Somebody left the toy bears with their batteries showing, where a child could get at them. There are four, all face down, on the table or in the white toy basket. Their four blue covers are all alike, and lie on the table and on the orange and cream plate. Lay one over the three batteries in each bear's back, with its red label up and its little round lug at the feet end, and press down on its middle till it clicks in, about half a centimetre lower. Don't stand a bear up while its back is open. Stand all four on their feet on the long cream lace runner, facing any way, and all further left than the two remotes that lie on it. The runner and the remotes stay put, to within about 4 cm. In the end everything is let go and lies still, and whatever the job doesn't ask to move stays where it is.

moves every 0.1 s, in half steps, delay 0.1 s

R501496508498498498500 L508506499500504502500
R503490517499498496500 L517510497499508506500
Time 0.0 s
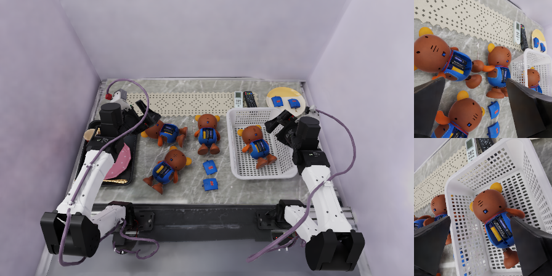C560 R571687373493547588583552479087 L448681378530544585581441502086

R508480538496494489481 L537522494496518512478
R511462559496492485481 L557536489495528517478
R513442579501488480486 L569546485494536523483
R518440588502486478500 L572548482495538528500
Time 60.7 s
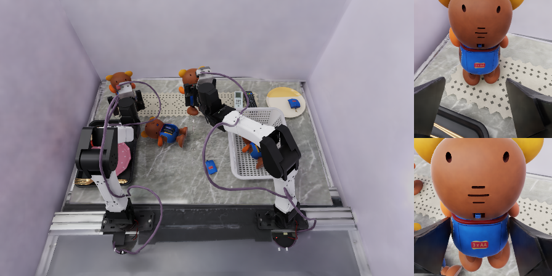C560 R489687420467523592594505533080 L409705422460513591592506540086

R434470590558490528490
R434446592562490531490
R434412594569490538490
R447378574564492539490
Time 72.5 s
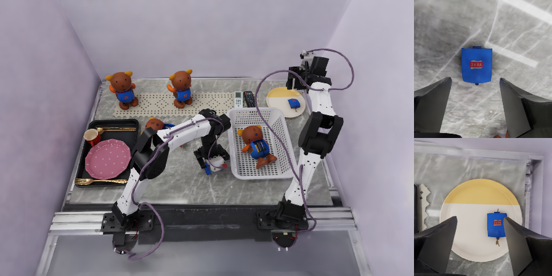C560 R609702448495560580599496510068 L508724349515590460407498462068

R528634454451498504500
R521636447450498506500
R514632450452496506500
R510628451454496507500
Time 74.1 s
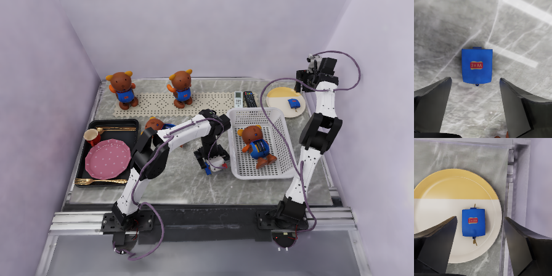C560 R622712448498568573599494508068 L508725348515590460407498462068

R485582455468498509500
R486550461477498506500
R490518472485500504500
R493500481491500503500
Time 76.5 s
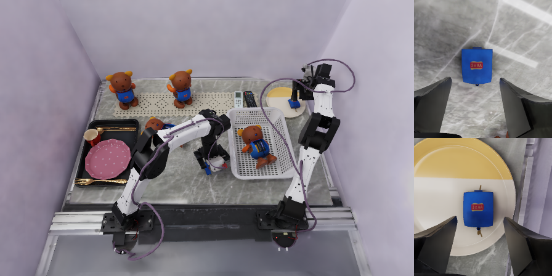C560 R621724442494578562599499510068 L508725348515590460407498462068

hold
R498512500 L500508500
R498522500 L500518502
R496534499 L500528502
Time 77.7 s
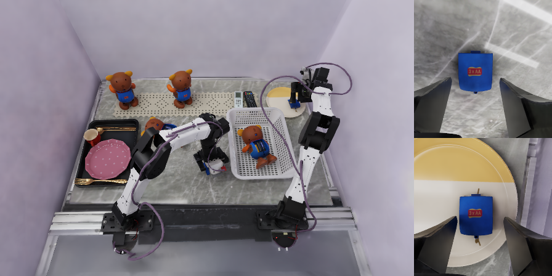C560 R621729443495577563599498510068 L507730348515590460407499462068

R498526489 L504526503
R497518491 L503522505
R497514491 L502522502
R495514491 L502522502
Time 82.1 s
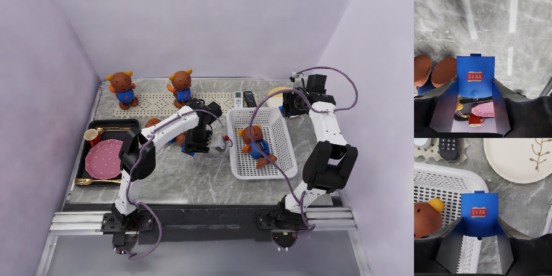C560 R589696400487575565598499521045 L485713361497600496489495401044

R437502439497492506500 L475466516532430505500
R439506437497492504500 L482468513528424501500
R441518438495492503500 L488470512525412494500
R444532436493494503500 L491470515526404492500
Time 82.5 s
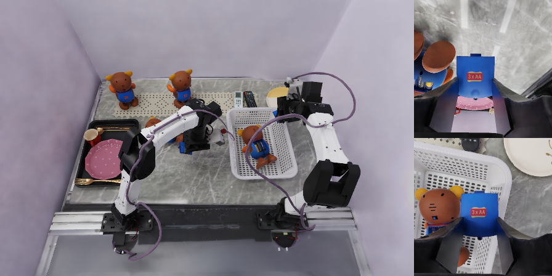C560 R580693390483573567597500525045 L483713361492600501518503402044

R447548439493494503500 L493470517524394490500
R449558441493496503500 L497470520524390490500
R450562445496496501500 L497476516524386490500
R452560449 L498482514522384489500
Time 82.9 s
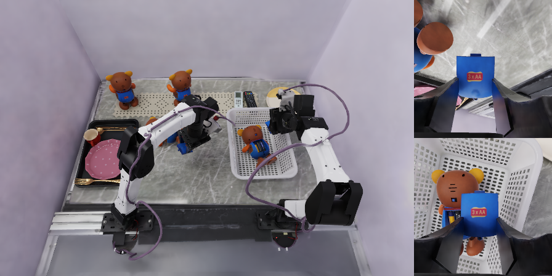C560 R572697379479573565596502529045 L482711362493600503559507420044

R453554454498496502500 L498486514522386491500
R456550458 L500484514522388491500
R468544470 L498484514520394491500
R477538480498500500500 L496484513519402493500
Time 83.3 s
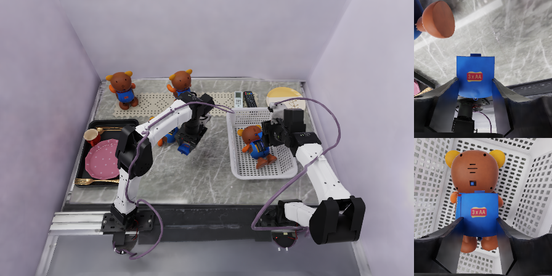C560 R564703369476573565595502532045 L482711362492600504590508458044

R489530494 L489478516525414496500
R494524501 L483474517530422501500
R497520506 L476464524538430504500
R497520506 L468454533542434505500
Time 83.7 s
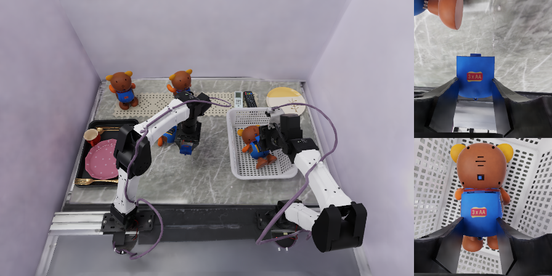C560 R563705367476572566595502532045 L482711362490599504599511495044

R497520504 L461448542546436506500
R497522504494500499500 L453446549546436506500
R498522502494500499500 L446444558545436508500
R498520502494500499500 L443442563545436508500
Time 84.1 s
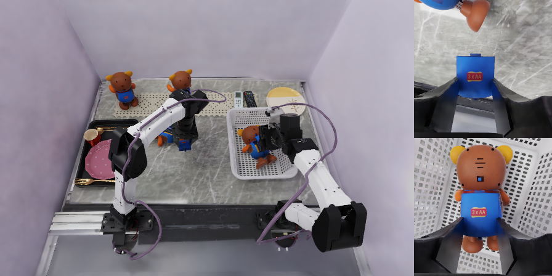C560 R562705367476571566595502532045 L479707365484598514597512523044

R498514500 L442438569545438508500
R500504502 L443428576547438508500
L442428580543438507500
L440436577535436510500
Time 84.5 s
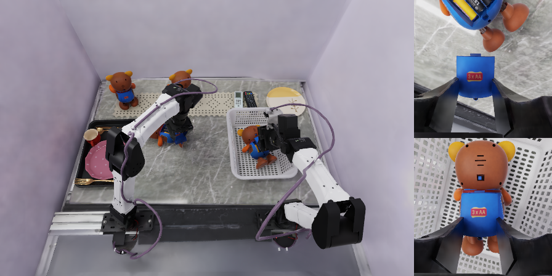C560 R562707367477573564595502532045 L473702372477595521587511549044

L440474569524434512500
L441514561516432515500
L444540543512436516500
L453538539516442515500
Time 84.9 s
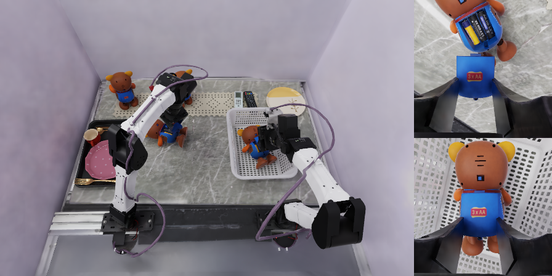C560 R562707368477573564595502532045 L467699381468593520569508572044

L462522536520450512500
L464512535522456512500
L464512531518462513500
L465514529516466513500
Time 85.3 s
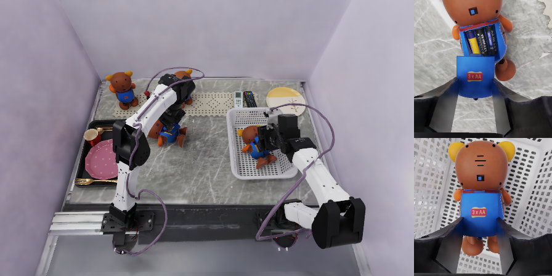C560 R562707368477573564595502532045 L464705384462591514552508585044

L467512527514470512500
L471502528516474513500
L469500525516476513500
L469498525516478513500
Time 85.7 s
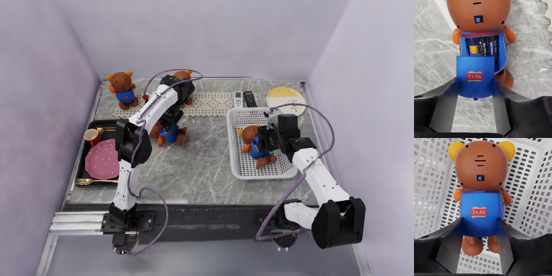C560 R562707368477573564595502532045 L463709385458590510541509591044

L470498523516482511500
L470494521514486511500
L474492520514490511500
L475492518512494510500
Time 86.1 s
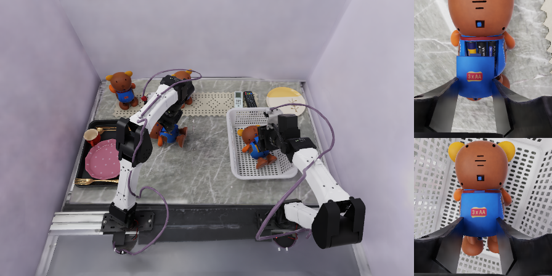C560 R562707368477573564595502532045 L462710386457590509535507593044

L477492518512494510500
L477492518511496510500
L479492517511496510500
L484494513509498508500
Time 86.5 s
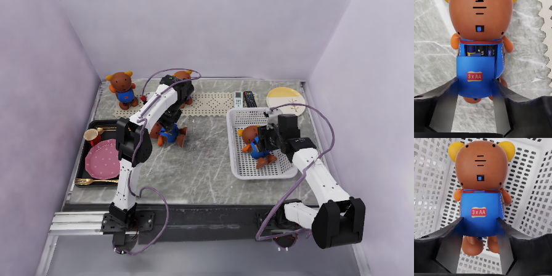C560 R562707368477573564595502532045 L460709387455589510533506594044

L492494509505498505500
L497496504
hold
hold
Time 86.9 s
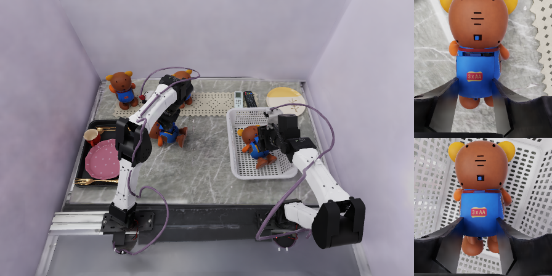C560 R562707368477573564595502532045 L459709388452587512532504595044

hold
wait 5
R498504500 L504504499
R498508500 L504510499
R500514500 L504516499
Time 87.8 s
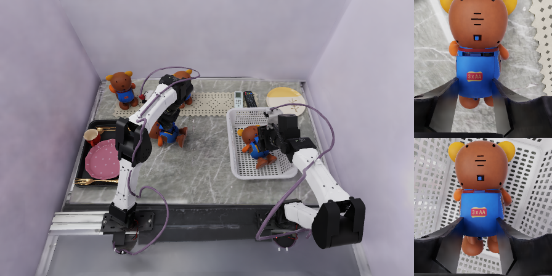C560 R562707368477573564595502532045 L459709389452587512531504595044

R500520500 L506522499496500497500
R500524500502500498500 L507524497
R498526498 L507528497
R501528496 L505530497
R500520498 L505528495
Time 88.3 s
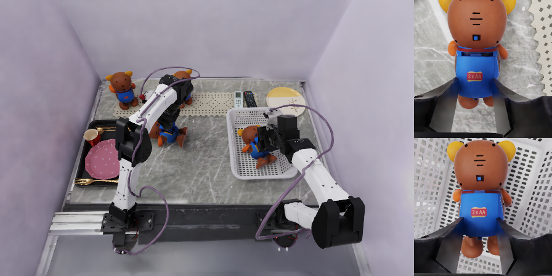C560 R562709368477573564595502532045 L459709389452587512531504595044

R498516500 L505524495
R498514498 L505522497
R498514498 L505520495
R499516496 L505520495
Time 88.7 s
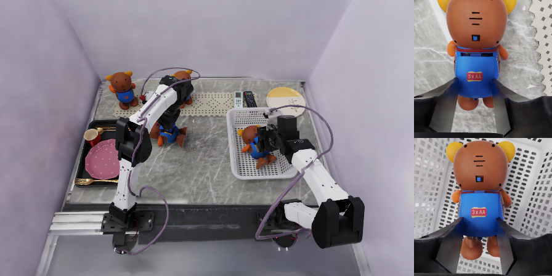C560 R562709368477572565595502532045 L459710389452587512531504595044

R499516496 L505518495
R499514496 L505510497
R500506498 L504506499
hold
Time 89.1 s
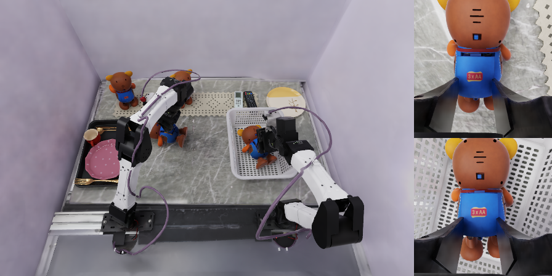C560 R562711367477573564595502532045 L459712388453587511531505595044

hold
hold
hold
hold
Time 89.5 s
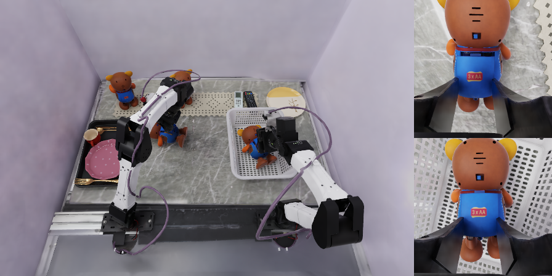C560 R562711368477573565595501532045 L459712388453588511531505595045

R500498498500500500514 L500500500500500500514
R500498498500500500513 L500498500500500500513
R500490498498500500511 L500490500500500500511
R500484498 L500484500
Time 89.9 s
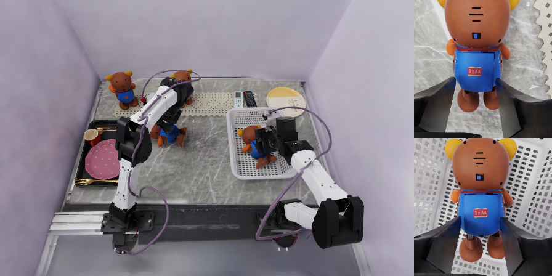C560 R562711368477573565595501532056 L459712388453588511531505595057

R500478500490500496500 L498480500497500491500
R500472502483500495500 L498474502495500483500
R499472508471500489500 L495476503493498468500
R497480508462500486500 L493476505491498458500
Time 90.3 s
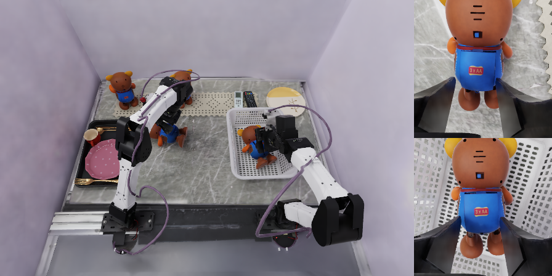C560 R562709368478576562595502532057 L459712388456589508531506595057

R498494500452498482460 L495478503490500450460
R501500492447498479460 L501476504493502444460
R506500487445500479460 L508474501494504440460
R507496483445500479486 L508470491492506440486
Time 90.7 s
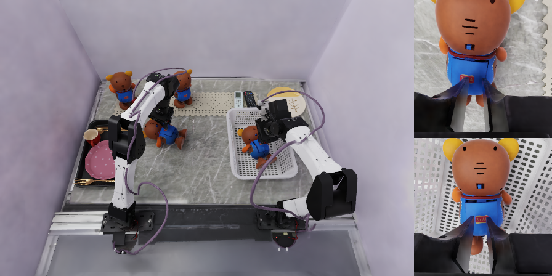C560 R561708372484587546595501532017 L457714390475597501528507596017

R508496479443500478492 L509472493495506446491
R506496475443500478500 L512474498500506453500
R507494473441500478500 L516476499504506466500
R507494471441500478500 L516478499506506477500
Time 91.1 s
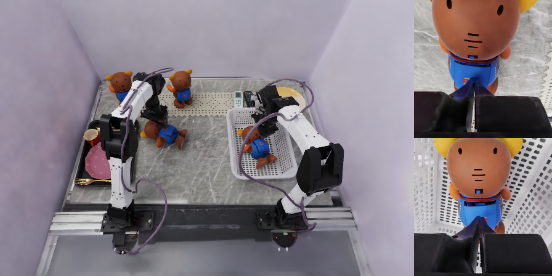C560 R560708374491596527594500533002 L455715389495600494528507596002

R509494469447500479500 L514476500509506485500
R510498467452502482500 L512476500508504489500
R511498461464502486500 L508474499507504493500
R510496465475502490500 L507474497507504493500
